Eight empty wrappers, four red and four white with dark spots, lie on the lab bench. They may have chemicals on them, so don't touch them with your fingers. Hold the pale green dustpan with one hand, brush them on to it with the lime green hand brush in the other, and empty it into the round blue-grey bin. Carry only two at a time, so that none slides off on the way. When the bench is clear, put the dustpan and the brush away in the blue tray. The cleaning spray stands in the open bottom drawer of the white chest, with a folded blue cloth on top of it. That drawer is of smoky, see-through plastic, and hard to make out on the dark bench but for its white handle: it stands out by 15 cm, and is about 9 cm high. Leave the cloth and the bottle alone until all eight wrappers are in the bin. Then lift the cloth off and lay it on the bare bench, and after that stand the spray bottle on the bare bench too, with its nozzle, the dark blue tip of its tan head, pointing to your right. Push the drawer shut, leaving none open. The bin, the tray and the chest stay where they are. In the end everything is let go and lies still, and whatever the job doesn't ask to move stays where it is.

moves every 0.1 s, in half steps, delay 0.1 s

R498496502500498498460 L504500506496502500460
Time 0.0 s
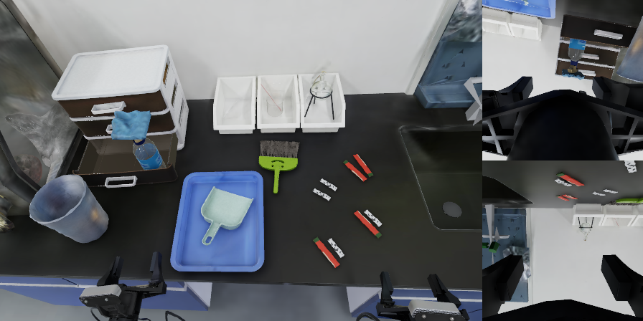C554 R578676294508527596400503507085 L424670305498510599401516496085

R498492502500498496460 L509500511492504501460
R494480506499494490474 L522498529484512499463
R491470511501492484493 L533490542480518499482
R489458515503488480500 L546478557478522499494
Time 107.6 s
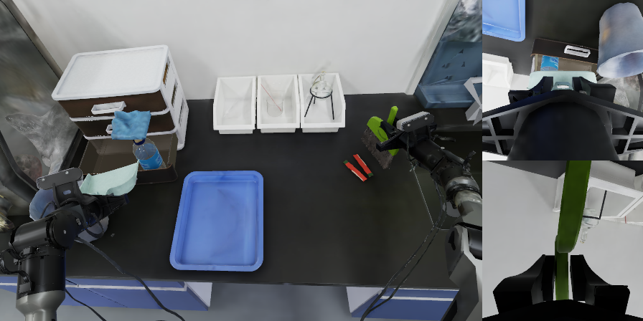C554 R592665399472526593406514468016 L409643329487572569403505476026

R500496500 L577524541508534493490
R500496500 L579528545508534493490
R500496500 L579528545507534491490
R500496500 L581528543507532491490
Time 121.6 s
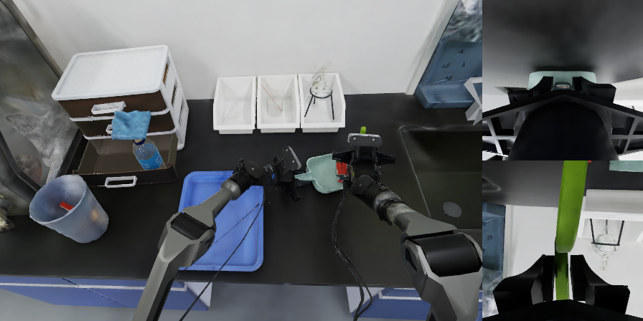C554 R575678391521535591402509519016 L534706377579556526468501595026

R442492500504488500500
R446490502504484498500
R456490503504484498500
R474488504504486498500
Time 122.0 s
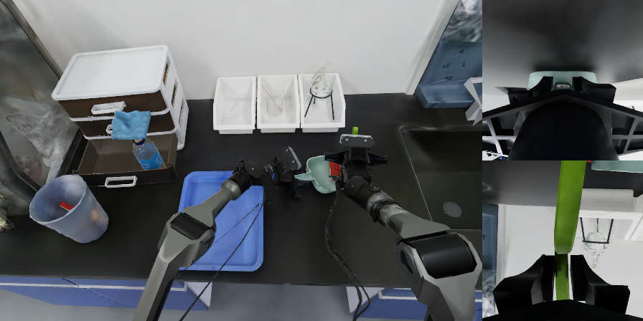C554 R568678391518534592402508516016 L534706377579556526468501595026

R486484505504488498500
R511470511504488498500
R527460514504486498500
R525458514506488498500
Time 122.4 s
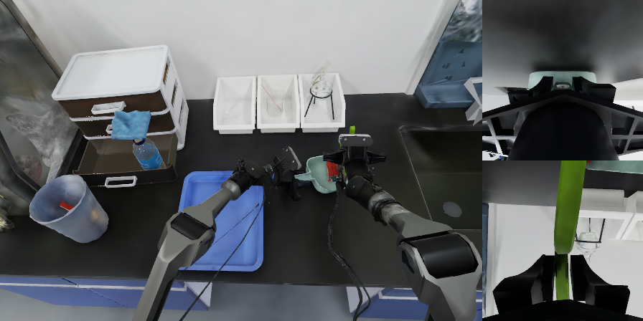C554 R568678392512536593401507511016 L534706377579556526468501595026

R529450512510490495500
R531442512512492493500
R535438514511494491500
R535436514513496491500
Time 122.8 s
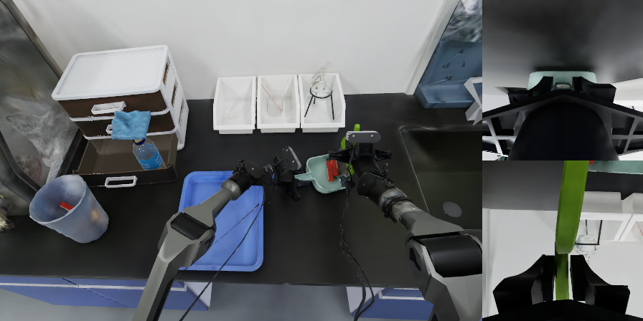C554 R571678393506540592400504505016 L534706377579556526468501595026

R531434512515496491500
R527432512518496493500
R525428512520498493500
R527426512519498491500
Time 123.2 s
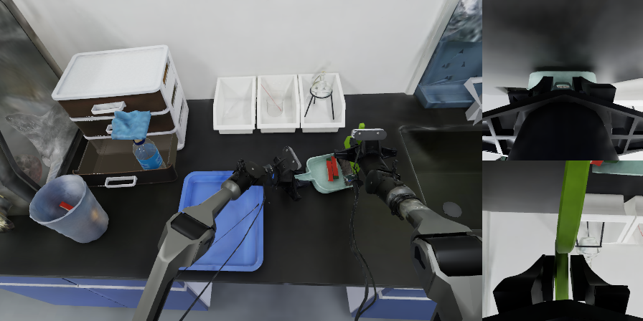C554 R573678393504542591400504503016 L534706377579556526468501595026

R527422514521498491500
R525422512521498491500
R521424513521498491500
R515426511522500493500
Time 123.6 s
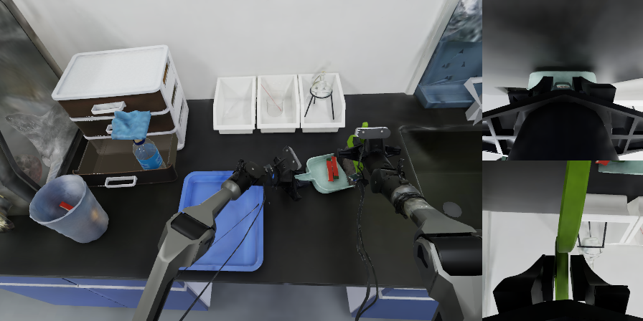C554 R576678394503542590400505502016 L534706377579556526468501595026

R513426511522500493500
R513426511524500492500
R511426511524500492500
R509432509522500495500
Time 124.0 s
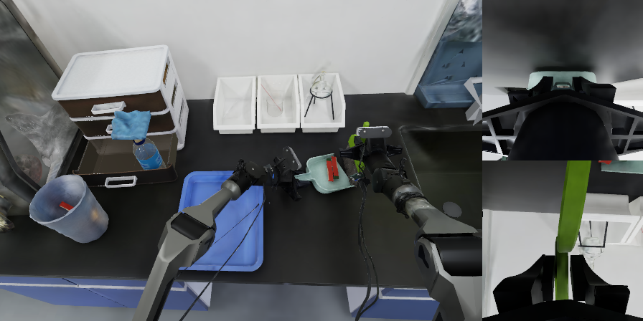C554 R577676394504541591400506502016 L534706377579556526468501595026

R505446510518500495500
R502468506510500497500
R502488502
R500498500
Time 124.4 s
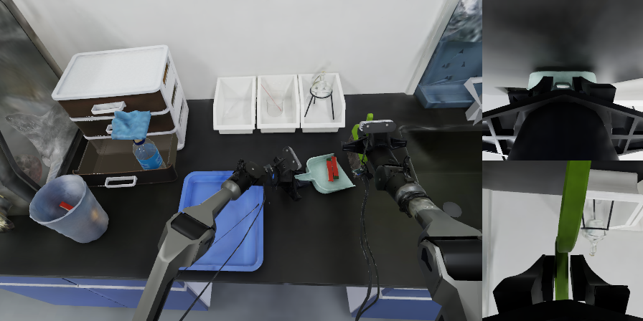C554 R577669395504534594400508502016 L534706377579556526468501595026

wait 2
R500498500 L498494500500500496490
R500498500502498498500 L498486498502500494490
R500494498502498496500 L486464493503498488490
R500490496503496492500 L473440492503494484490
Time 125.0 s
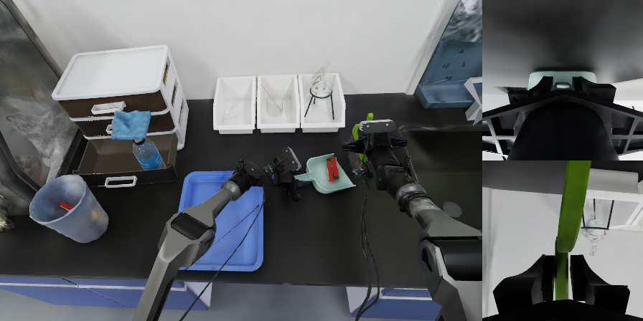C554 R577668396504533594400510501016 L533707376579555526468501595026

R498490494503496492500 L457420489503490484490
R497492492501496490500 L447400491503484484490
R497498490501494490500 L445388492505482486490
R495502486499494488500 L443390488505482486490
